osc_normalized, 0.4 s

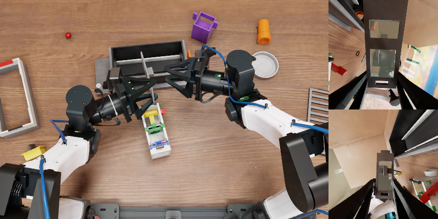R 357 16 187, 23 96 -15, -27 -8 -96, 40. L 311 59 190, 42 -91 -7, 32 7 94, 54. Camera 28 35 895, 31 -1 -95, 0 -100 1

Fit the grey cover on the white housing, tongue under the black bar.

[0.002, -0.001, -0.002, 0.000, 0.000, 0.000, 0.15, 0.000, 0.000, 0.001, 0.000, 0.000, 0.000, 0.72]
